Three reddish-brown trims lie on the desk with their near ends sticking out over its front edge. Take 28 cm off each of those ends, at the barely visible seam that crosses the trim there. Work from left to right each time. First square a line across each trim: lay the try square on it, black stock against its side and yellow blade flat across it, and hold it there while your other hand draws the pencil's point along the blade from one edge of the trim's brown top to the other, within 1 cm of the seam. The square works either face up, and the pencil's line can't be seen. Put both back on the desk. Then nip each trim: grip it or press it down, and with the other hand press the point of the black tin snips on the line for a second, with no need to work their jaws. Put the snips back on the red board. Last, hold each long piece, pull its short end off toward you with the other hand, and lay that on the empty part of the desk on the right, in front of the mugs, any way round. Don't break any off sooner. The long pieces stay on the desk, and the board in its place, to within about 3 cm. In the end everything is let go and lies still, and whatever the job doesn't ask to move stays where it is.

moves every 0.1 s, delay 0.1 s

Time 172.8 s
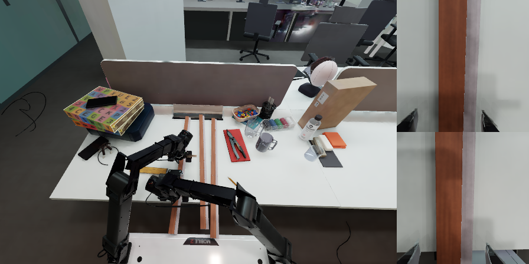C549 R479695320506595531600495495053 L480696370501596529600501494048

R498507500 L501510501
R499506501 L501509501
R500507501 L501509501
R500508501 L501509501
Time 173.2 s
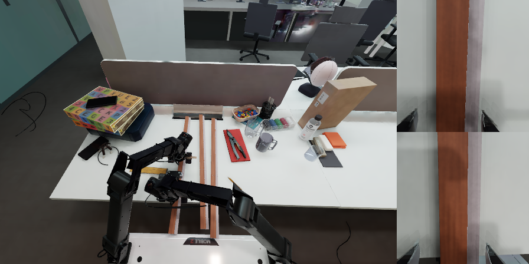C549 R478697320506595531600496494053 L480700370501596529600500494048

R500506501 L500507500
R500505501 L500505500
R500504501 L501504501
R500503501500500500460 L501503501500500499461
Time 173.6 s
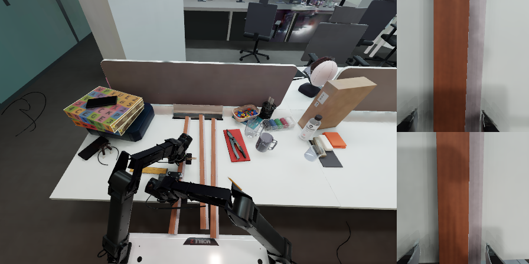C549 R478699320506595531600496494053 L480702370501596529600500494048

R501501501500500500460 L500503500500500499461
R501500501500500500470 L501502500500500499474
R501501501500500500486 L501501500500500499485
R501500501500500500487 L501501500500500499485
